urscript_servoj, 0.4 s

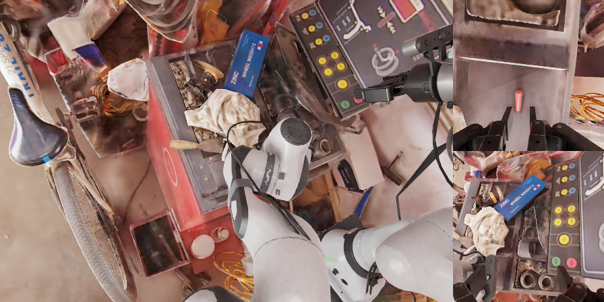R joints -3 -63 -7 -161 -3 127 -9, 353 -440 389, 48 0 -88, 1 -100 1, 88. L joints -86 56 30 -82 -41 136 48, 333 -287 12, -1 -16 -99, -100 -2 1, 24. Camera 218 148 924, 21 -35 -91, -44 -87 23
servoj([-0.0604, -1.0944, -0.1265, -2.8126, -0.0518, 2.2083, -0.1551]) # right
rq_move(0) # right
servoj([-1.5035, 0.9760, 0.5188, -1.4390, -0.7235, 2.3667, 0.8340]) # left
rq_move(186) # left

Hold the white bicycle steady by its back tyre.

servoj([-1.4872, 1.0754, 0.5371, -1.2877, -0.6921, 2.2815, 0.7748]) # left
rq_move(187) # left
